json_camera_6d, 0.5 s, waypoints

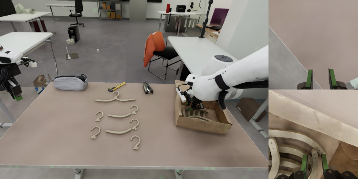R 322 101 780, -9 66 75, -26 -74 62, 21. L -515 33 585, -3 80 60, 86 32 -38, 29. Camera 577, 3 -80 -60
{"right": {"position": [0.322, 0.101, 0.780], "rotation": [-0.961, 0.141, -0.237, -0.261, -0.740, 0.620], "gripper": 0.021}, "left": {"position": [-0.515, 0.033, 0.585], "rotation": [0.502, -0.508, 0.700, 0.864, 0.324, -0.385], "gripper": 0.029}}

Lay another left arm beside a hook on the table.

{"right": {"position": [0.321, 0.103, 0.784], "rotation": [-0.963, 0.138, -0.231, -0.255, -0.744, 0.618], "gripper": 0.000}, "left": {"position": [-0.515, 0.033, 0.585], "rotation": [0.503, -0.507, 0.700, 0.864, 0.325, -0.385], "gripper": 0.029}}
